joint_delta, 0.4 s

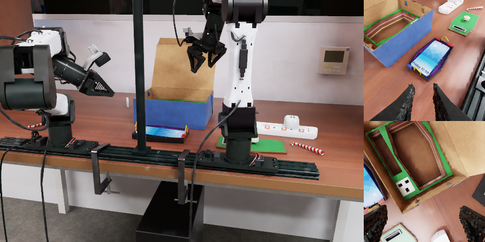R joints 19 93 88 -65 -10 -40, 336 -105 212, 27 27 -92, 86 -50 10, 84. L joints 21 21 29 -78 55 67, 114 145 157, 49 -69 -54, -82 -57 -1, 21. Camera -749 -257 367, 93 19 -31, 20 -98 1

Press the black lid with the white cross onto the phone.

R420521508554453498499 L500500500500500500501
